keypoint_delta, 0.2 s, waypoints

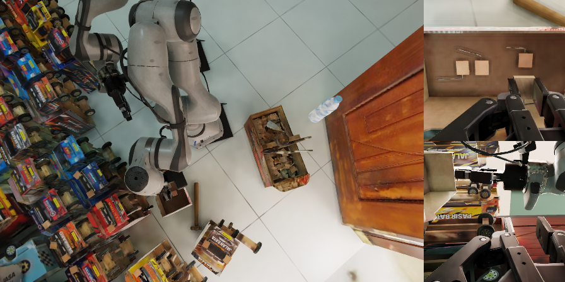R -326 911 299, 44 -5 -90, -3 -100 4, 29. L -178 1013 33, 8 100 -3, 41 -6 -91, 20. Camera 1229, 1 98 21, 100 -1 0

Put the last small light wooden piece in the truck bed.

R499499500502505501502496501 L504530499489502516506499481
